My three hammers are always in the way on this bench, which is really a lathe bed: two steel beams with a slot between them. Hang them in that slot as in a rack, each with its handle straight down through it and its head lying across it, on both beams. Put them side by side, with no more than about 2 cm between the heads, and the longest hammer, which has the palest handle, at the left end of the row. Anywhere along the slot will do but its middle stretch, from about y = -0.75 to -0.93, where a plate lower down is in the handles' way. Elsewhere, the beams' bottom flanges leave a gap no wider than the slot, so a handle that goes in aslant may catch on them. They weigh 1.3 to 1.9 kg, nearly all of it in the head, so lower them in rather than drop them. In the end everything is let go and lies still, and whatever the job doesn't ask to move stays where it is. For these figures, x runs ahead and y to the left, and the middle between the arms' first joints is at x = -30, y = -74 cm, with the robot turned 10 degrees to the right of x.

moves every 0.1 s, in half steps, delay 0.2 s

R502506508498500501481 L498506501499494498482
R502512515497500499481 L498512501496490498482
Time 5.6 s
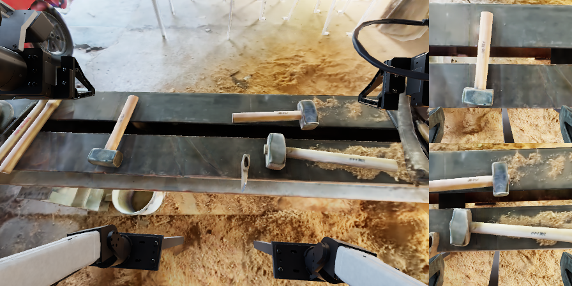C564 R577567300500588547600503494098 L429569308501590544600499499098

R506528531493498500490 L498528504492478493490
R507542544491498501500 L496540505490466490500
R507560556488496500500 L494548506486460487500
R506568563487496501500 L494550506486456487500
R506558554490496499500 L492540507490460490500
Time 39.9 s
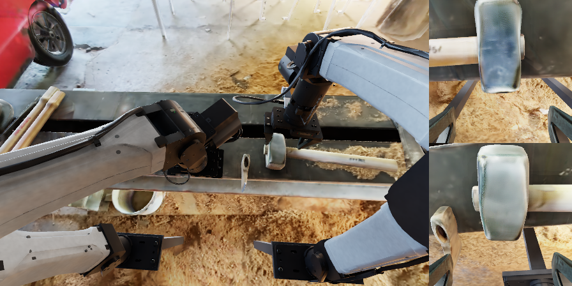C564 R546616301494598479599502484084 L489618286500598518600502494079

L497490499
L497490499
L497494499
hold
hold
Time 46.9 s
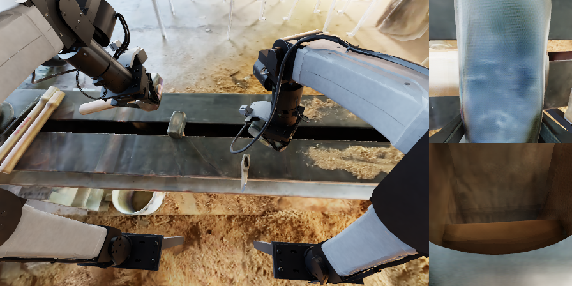C564 R545617304519597486554501584049 L457597322525595517597475497049

R504424511530500504490 L500506504
R502440511523500503490
R499460510516500504490
R497480511511500503490
R495494512508500502490
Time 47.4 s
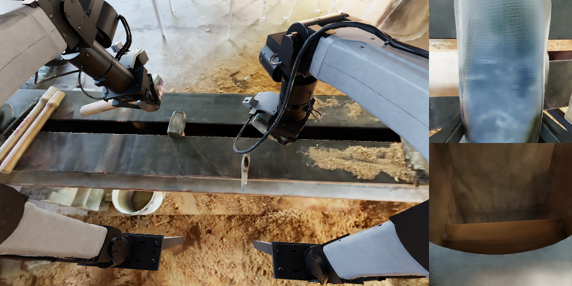C564 R546607304519598497553492584049 L457598322525595516597475498049

R496502514
R496502514
R497502511
R498502508
R497502506
R499502503
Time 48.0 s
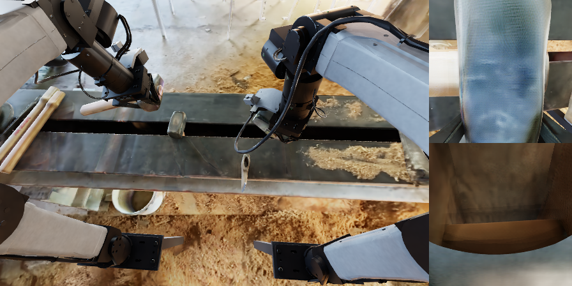C564 R546605304518598500553490584049 L457598323525595516597475498049

hold
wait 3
L502506499500502493490
L503512498501502486490
L506526494502502471490
L506540490500504461490
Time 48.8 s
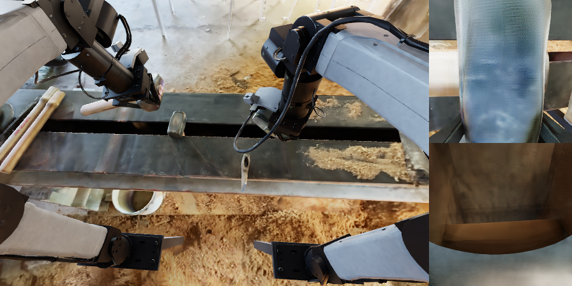C564 R546605305518598501553490584049 L457597323526595517596474498049

L507546480499504454490
L514536476501506449490
L523526480506508443490
L531516482511510438490
L535514480508510433490
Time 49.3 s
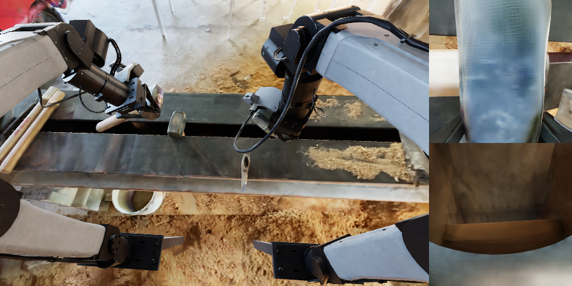C564 R546605305518598501553489584049 L455608322542589515590457503049

L540518470499510427490
L540518470497510426490
L542524469495508422490
L539526468494506421490
L538520466494504418490
